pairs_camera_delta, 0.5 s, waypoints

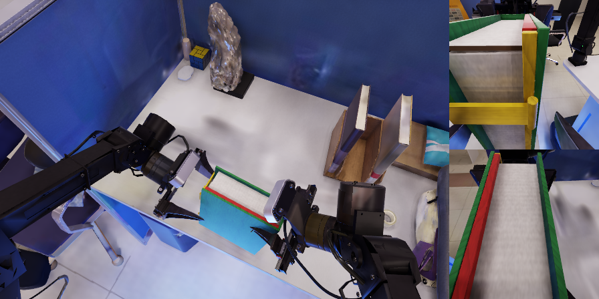R 72 130 554, -76 -7 64, 47 -75 47, 56. L -31 104 601, 86 52 -1, -46 76 -46, 86. Camera 747, 0 -51 -86

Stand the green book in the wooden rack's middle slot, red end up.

R: position x=-4 y=-4 z=-7 rotation rx=+2.2 ry=-2.0 rz=-0.2 grip=-41 | L: position x=-10 y=-3 z=+8 rotation rx=+1.0 ry=-2.9 rz=+0.8 grip=+1
